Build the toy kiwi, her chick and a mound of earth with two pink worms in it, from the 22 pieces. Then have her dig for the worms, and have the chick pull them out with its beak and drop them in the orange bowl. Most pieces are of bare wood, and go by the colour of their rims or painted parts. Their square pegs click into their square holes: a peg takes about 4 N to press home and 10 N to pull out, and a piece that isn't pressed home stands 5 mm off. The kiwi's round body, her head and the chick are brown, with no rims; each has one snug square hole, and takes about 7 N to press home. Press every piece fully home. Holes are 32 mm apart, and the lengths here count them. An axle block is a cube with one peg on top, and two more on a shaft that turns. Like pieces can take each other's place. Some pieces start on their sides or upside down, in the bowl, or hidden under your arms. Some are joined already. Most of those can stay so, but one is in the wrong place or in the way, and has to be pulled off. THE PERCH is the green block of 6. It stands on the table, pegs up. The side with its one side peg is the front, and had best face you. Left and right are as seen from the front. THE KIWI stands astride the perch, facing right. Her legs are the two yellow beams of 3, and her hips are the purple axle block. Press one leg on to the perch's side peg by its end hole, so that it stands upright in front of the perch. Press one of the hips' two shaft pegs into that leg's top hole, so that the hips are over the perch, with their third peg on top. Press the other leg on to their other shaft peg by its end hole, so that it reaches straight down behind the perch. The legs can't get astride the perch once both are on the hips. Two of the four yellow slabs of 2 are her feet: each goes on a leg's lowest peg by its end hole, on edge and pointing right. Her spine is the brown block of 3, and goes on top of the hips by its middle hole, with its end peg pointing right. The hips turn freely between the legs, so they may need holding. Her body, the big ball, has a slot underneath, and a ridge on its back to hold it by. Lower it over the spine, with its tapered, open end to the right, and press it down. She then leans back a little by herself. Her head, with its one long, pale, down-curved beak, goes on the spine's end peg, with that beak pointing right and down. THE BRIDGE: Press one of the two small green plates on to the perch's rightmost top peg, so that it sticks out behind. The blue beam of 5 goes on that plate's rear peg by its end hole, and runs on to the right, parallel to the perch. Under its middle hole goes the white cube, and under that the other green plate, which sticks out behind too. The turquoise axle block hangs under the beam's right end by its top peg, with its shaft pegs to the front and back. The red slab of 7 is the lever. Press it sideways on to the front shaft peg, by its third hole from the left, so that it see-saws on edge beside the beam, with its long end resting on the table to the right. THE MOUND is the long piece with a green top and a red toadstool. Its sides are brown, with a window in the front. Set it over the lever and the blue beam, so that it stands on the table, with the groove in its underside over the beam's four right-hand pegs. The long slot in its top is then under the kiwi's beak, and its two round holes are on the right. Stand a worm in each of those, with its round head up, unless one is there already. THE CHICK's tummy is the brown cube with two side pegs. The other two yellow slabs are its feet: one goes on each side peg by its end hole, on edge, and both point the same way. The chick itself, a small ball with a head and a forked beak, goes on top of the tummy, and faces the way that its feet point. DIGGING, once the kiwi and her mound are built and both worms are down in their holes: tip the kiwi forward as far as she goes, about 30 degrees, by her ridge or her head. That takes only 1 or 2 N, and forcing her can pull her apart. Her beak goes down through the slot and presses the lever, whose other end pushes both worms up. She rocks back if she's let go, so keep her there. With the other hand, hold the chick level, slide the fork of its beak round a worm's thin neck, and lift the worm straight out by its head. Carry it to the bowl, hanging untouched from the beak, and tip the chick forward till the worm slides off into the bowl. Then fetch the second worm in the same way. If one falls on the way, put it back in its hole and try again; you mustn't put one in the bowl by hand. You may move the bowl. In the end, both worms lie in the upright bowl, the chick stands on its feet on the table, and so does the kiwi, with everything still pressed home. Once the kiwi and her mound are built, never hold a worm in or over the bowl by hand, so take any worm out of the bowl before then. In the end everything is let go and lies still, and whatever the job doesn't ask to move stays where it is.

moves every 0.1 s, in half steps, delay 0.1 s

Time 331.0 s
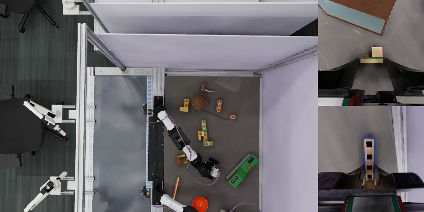C588 R619999063549586484469500405031 L591999147583546468465497406088

R506456512504498498490 L468468517500502500500
R511442534510496496490 L471456533502510500500
R511438552514496496490 L481444542502516498500
R507450554514496498490 L493440534500516496500
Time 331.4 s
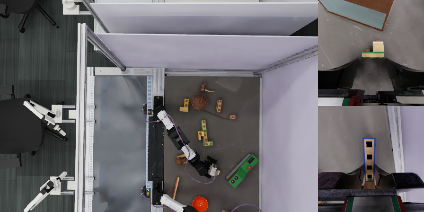C588 R622995064552584485470501405031 L586999151582547467463499407088

R511448572518494496490 L515428532498522490500
R514448582522494494490 L537416533494524484500
R516444588526494492490 L547410543494528480500
R518436594528494489490 L551402545494532476500
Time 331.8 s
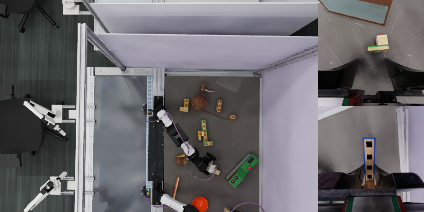C588 R625990071554584492474507404031 L585999156579548463456502410088

R516432596528494489490 L547396541493536472500
R514430598530494489490 L541394535493538468500
R505440574524496492490 L528408517493530472500
R503436574524496492490 L524408518493530470500
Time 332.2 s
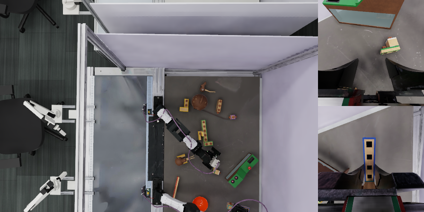C588 R629985084558581503479519404031 L592994165577544454447506416088

R501432578524496494490 L522408522495530468500
R504416588526494490490 L521406536497534466500
R503422574522494490490 L523408528495526470500
R498430580524494492490 L525402530493526466500
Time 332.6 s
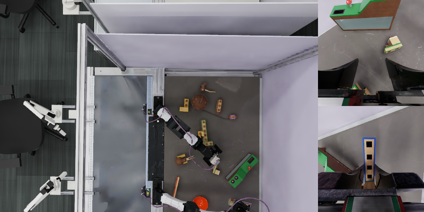C588 R631980093560579511482527405031 L594991170575539446438511422088

R494426582526494494490 L516404526495526464500
R494414590528492491490 L511406536497530462500
R495418576524494490490 L510414524497524466500
R492422584526492492490 L513408528497524464500
